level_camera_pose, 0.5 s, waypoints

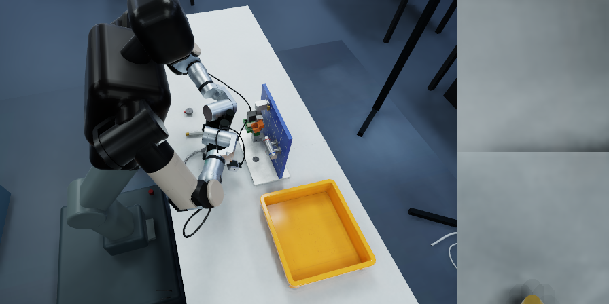R -74 1099 664, -18 98 -7, 22 -2 -97, 17. L -88 1098 814, -22 97 -5, 22 0 -97, 27. Camera 1114, 0 81 59, 100 0 0
R482775416482598493522498403017 L478774454478597495522500403027

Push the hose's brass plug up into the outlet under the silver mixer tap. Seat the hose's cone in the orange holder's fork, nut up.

R483762417486599496524499403000 L479761453484599496521500402000
